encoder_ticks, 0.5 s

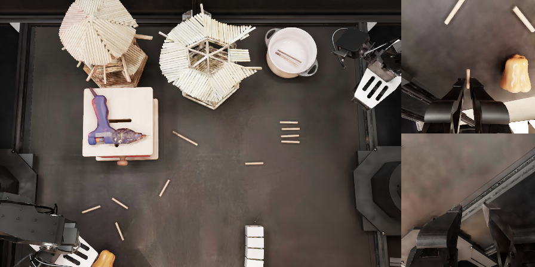R joints -64 -17 42 -1 65 -23, 215 -370 106, -2 -2 -100, 76 -65 -1, 25. L joints -16 -7 50 -21 56 117, -124 276 48, -30 17 -94, -48 -88 -1, 3. Camera -2 -3 871, 16 -1 -99, -1 -100 1
1324,1853,2529,2034,2784,1782,25,1862,1966,2617,1807,2688,3376,3

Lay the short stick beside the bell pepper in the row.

1324,1853,2529,2034,2784,1782,26,1928,1995,2558,1807,2716,3367,0
